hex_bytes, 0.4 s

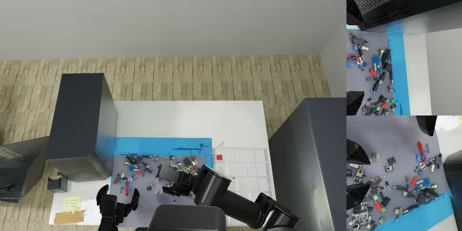R -36 1191 240, -46 87 18, 32 -3 95, 33. L -217 1156 222, 9 57 82, 99 2 -13, 105. Camera 1263, -1 91 42, 100 1 0

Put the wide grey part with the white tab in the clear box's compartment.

8556F1923898792786BE3800800800800800800000
